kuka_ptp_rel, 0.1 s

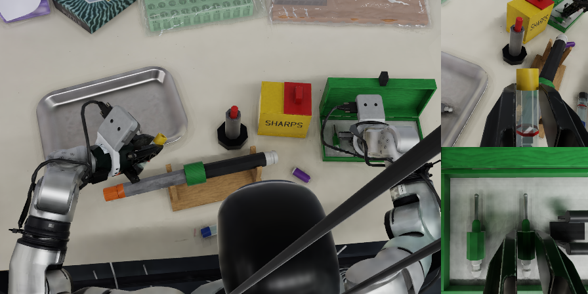R joints -48 -44 11 28 63 65 -19, 374 -267 19, 53 -7 -84, -13 -99 1, 14. L joints -37 72 -7 -7 -57 45 -50, 319 145 173, 45 -76 -48, -83 -55 9, 18. Camera -104 74 908, 48 -5 -87, -11 -99 0

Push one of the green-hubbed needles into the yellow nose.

R: PTP_REL {A1 0.08, A2 -0.16, A3 0.04, A4 -0.06, A5 0.01, A6 0.01, A7 0.30}
R: GRIP(0.0)
L: GRIP(0.0)
